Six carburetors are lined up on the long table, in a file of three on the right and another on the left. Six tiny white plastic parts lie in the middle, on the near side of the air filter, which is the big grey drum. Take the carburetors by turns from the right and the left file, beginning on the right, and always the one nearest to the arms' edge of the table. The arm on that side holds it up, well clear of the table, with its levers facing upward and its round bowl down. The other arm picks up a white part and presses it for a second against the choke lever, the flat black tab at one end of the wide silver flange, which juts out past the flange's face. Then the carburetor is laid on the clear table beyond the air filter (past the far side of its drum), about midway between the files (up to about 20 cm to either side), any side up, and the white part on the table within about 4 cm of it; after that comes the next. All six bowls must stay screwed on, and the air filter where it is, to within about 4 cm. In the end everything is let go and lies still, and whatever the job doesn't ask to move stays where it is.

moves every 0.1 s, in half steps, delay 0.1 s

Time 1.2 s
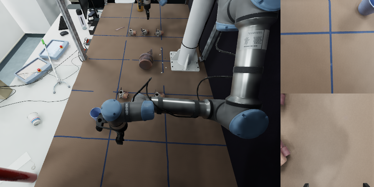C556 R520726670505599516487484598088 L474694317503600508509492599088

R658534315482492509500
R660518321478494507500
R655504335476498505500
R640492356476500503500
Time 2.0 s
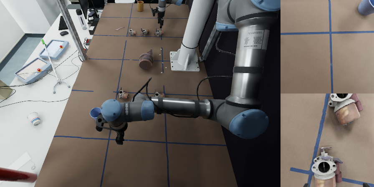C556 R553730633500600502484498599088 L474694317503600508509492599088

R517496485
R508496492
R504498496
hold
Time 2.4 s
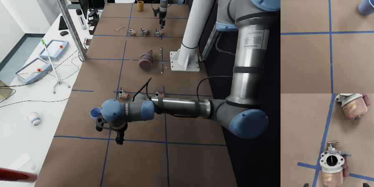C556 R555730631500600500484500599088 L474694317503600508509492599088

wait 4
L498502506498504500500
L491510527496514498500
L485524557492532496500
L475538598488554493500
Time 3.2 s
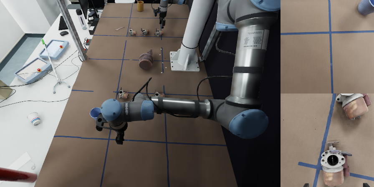C556 R556730630500600500484500599088 L474695318504600507511492599088

L468556640483576491500
L468574686479598489500
L475590730479618487500
L483574689483596491500
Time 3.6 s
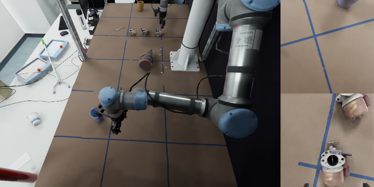C556 R556729630500600500484500599088 L470701333508600499538498592088

L496584721485608489500
L514594754487620489500
L518576709491598490500
L540590752493614488500
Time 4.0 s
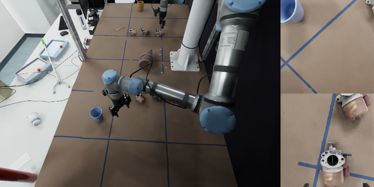C556 R556730630500600500484500599088 L469711359510599488575501566088

L537566688495584490500
L563578735497602490500
L596586779501620488500
L585570734501600490500
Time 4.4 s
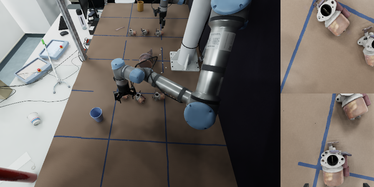C556 R556730631500600500484500599088 L473721386508598481596498529088

L621574770505614490500
L595552699506584492500
L633554735510598491500
L604538676510574493500
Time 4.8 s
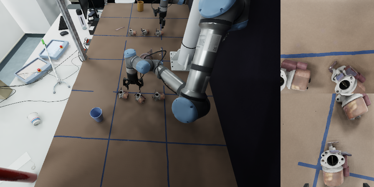C556 R556730631500600500484500599088 L485730415504598480599493485088

L644540714514588493500
L680536736518598491500
L653526694514580493500
L680518706518588493500
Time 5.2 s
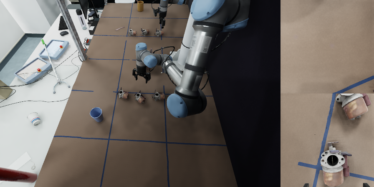C556 R556730630500600500484500599088 L502735440500599484587492451088

L694508701520586493500
L655502658516568495500
L663496653518566495500
L656490637518560495500
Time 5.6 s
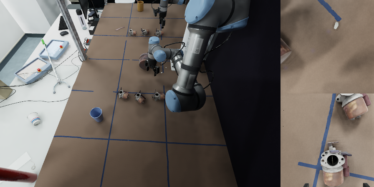C556 R556730630500600500484500599088 L522737464499600491565494424088

L645486622518554495500
L620486595514544495500
L582488564510530497500
L548492537506518498500
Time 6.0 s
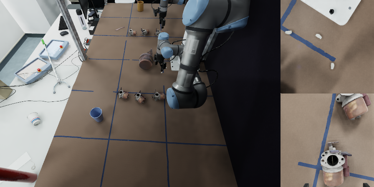C556 R556730630500600500484500599089 L539736478500600498546498411088

L525494521504510500500
L513496511
L506498508
L504498504
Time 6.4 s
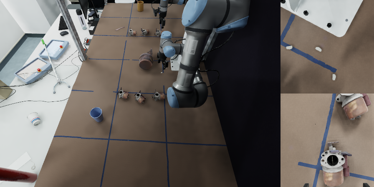C556 R556730630500600500484500599089 L544735481500600499541499409088

hold
hold
hold
hold
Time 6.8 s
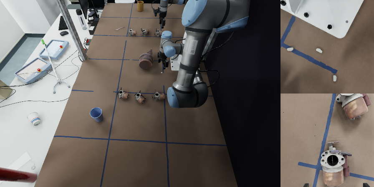C556 R556730630500600500484500599089 L544735482500600500540500408088

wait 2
R500506502 L498506496500498500460
R500514502500498500500 L498510494500498500460
R500526506500494498500 L497518488500496500460
R501534510500490498500 L497526482
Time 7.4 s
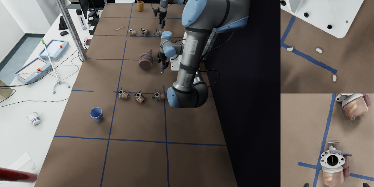C556 R556730631500600500484500599089 L544735482500600500541500409081

R503534510500490500500 L497528482500496500460
R503538510500492500500 L497532484500498500462
R502542508500494500500 L497534486500498500473
R500538506 L497532490500498500472
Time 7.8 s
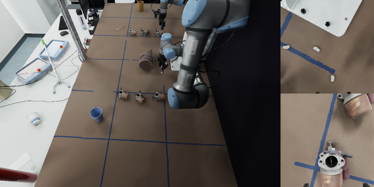C556 R556734632500600500480500598089 L544738480500600500542501409042

R500540504 L500534492498498500484
R500540502 L500534496
R500540500 L500534496
R500538500 L500534498
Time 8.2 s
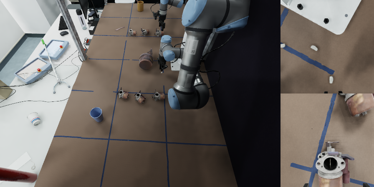C556 R556739632500600500479500598089 L544742479500600500542500409021

R500536500 L500532500
R500532500 L500530500
R500530500 L500526500
R500524500 L500522500
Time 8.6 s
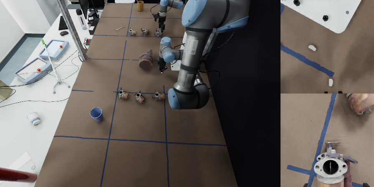C556 R556743632500600500479500598089 L544746478500600500543500409021

R500522500 L500518502
R500520500 L500518502
R500520500 L500516502
R500518500 L500516502
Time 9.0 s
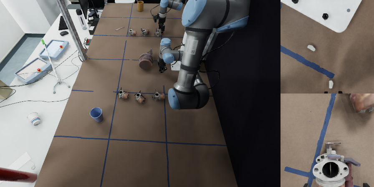C556 R556746632500600500479500598089 L544748479500600500543500409021

R500518500 L500516500
R500516500 L500514500
R500514500 L500514500
R500512500 L500512500
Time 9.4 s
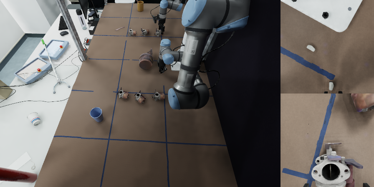C556 R556748632500600500479500598089 L544749479500600500543500409021

R500510500 L500510500
R500510500 L500510500
R500510500 L500508502
R500510500 L500508502
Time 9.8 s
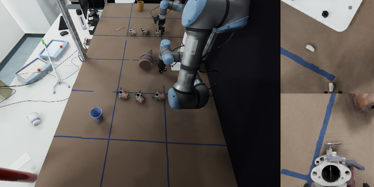C556 R556749632500600500479500598089 L544751478500600500543500409021

R500508500 L500508502
R500508500 L500508502
R500508500 L500510500
R500508500 L500510500
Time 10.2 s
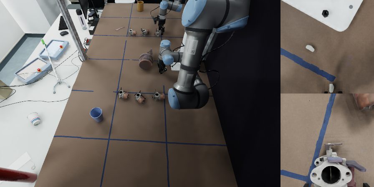C556 R556750632500600500479500598089 L544751479500600500543500409021

R500510500 L500510500
R500510500 L500508500
R500510500 L500508500
R500508500 L500508500
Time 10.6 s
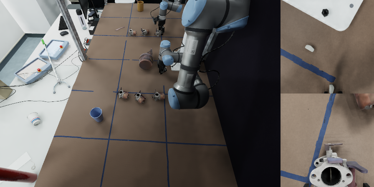C556 R556751632500600500479500598089 L544752479500600500543500409021

R500506500 L502506500
L502504502
L500504502
L500502500
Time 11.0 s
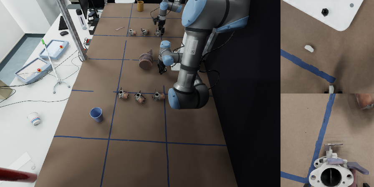C556 R556752632500600500479500598089 L544753479500600500543500409021

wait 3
L500502502
hold
L500502504
L502502504
L502502504
L500500500
L500500500
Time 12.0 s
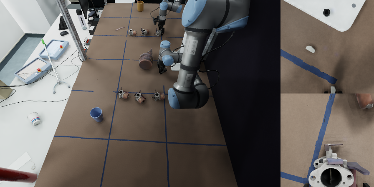C556 R556752632500600500479500598089 L544753479500600500543500410020

L500498498
L500496498
L500494496
L500494496
L500494498
L500496498
hold
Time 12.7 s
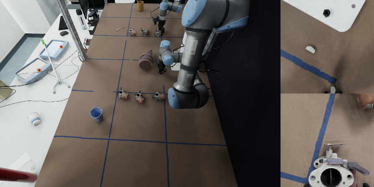C556 R556752632500600500479500598089 L544753479500600500543500410020

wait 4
L500500502
L502500504
L504498504
L504498506
L506498506
L506498506
L506500506
L504500504
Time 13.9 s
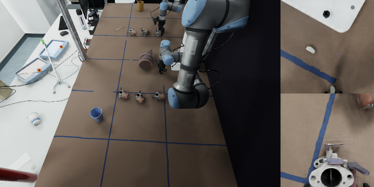C556 R556752632500600500479500598089 L544752479500600499543500410020

L504500504
L502500504
hold
hold
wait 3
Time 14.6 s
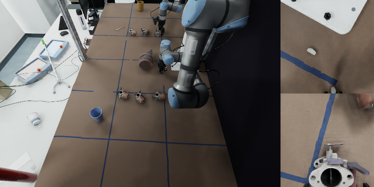C556 R556752632500600500479500598089 L545752480500600500543500410020

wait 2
R500500500500500500460 L500502498500500500479
R500498500500500500460 L500502498500500500479
R500498500500500500460 L500502498500500500479
hold
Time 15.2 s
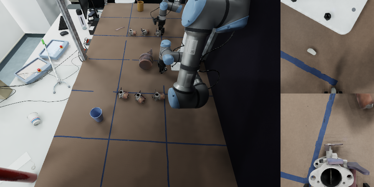C556 R556752632500600500479500598083 L545752480500600500543500410014

R500498500500500500460 L500500498500500500493
R500498500500500500460
R500500500500500500460
R500500500500500500460
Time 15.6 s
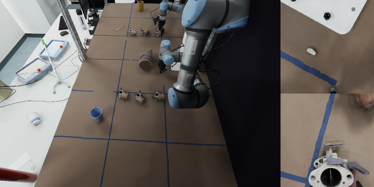C556 R556752632500600500479500598068 L545752480500600500543500410000

L500498500500500500521
L500498500500500500521
L500482500500500500521
L500466498500500500521
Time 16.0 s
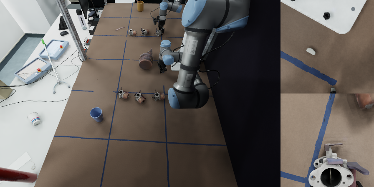C556 R556752632500600500479500598068 L545752480500600500543500410007

L500438498500500500507
L498416500
L498408500
L498406500
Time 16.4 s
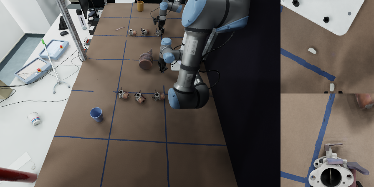C556 R556752632500600500479500598068 L545746479500600500543500410021

L498430500
L498452500
L498472502
L498484502
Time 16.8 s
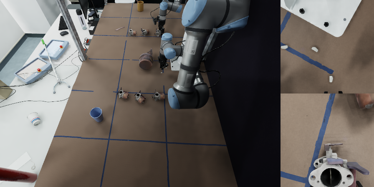C556 R556752632500600500479500598068 L545737479500600499543500410021

L498492502
L500496502
hold
hold
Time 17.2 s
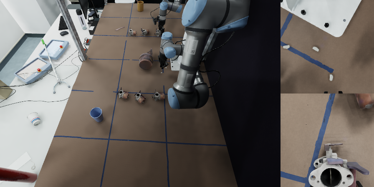C556 R556752632500600500479500598068 L545736479500600500543500410021

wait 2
L500510500
L498520498
L498532496500498500500
L498540496
L498544494
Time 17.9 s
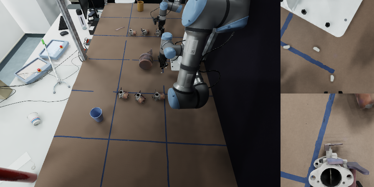C556 R556752632500600500479500598068 L544737480500600500543500410021

L498536496
L500534496
L500534496
L500534496
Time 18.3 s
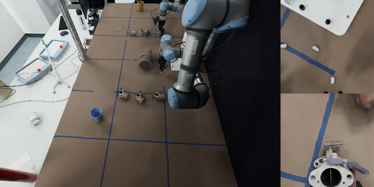C556 R556752632500600500479500598068 L544741479500600500543500410021

L502534496
L502528498
L502526498
L502526498
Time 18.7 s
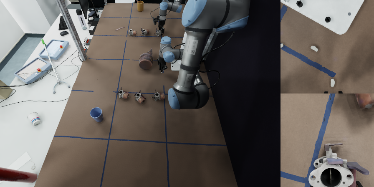C556 R556752632500600500479500598068 L544745479500600500543500410021

L502524498
L502524498
L502522498
L502520498
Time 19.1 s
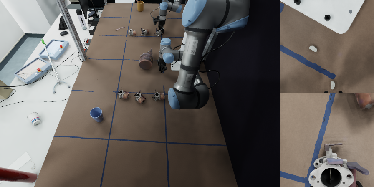C556 R556752632500600500479500598068 L544748479500600500543500410021

L500518498
L500516498
L500514500
L502512500
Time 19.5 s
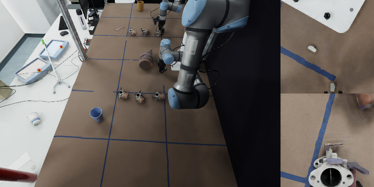C556 R556752632500600500479500598068 L544750479500600500543500410021

L502510500
L502510500
L502510498
L502510498
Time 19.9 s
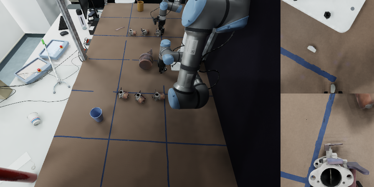C556 R556752632500600500479500598068 L544751479500600500543500410021

L502510498
L502512498
L502512498
L502512498
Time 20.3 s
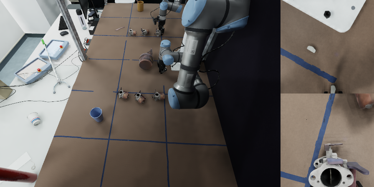C556 R556752632500600500479500598068 L544752479500600500543500410021

L500510500
L500510500
L500510500
L502508500
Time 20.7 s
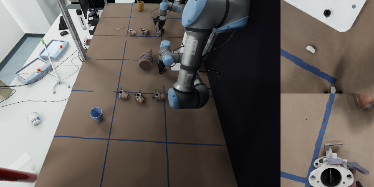C556 R556752632500600500479500598068 L544753479500600500543500410021

L502506498
L502504498
L502504498
L502504498
L502504496
L502504496
L502504496
L502504498
L502502498
hold
L502502496
L502502496
L502502496
L502502496
hold
hold
hold
hold
L502500498
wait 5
L502498498
hold
hold
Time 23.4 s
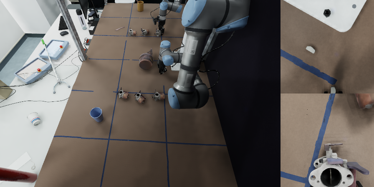C556 R556752632500600500479500598068 L544753479500600500543500410021

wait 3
L498500500502498500479
L498500500502498500479
L498500502502498500479
hold
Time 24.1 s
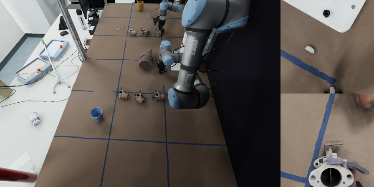C556 R556752632500600500479500598068 L544753479500600500544500410014

L498500500500500500493
L498502500500500500493
L500502500500500500493
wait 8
R500486500 L500476500
R500474500 L500452498
R500454500498498500490 L500416498500494500493
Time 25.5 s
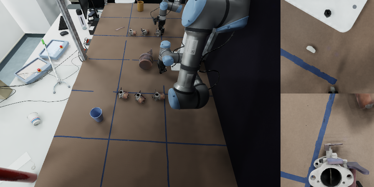C556 R556752632500600500479500598068 L544753479500600501544501410007

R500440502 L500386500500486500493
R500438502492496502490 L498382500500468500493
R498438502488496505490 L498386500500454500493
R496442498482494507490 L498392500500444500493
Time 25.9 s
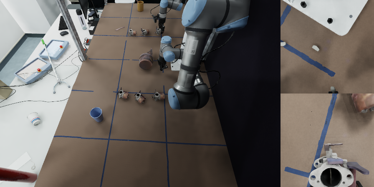C556 R556745632500600499478501598068 L544741479500600500549500413007

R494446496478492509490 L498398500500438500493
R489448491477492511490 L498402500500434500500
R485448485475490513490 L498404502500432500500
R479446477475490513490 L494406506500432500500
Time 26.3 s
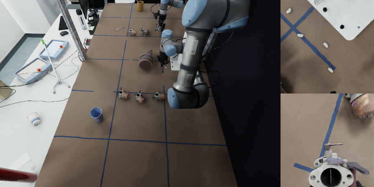C556 R555739631497599490475508597068 L544729479500600500569500428000

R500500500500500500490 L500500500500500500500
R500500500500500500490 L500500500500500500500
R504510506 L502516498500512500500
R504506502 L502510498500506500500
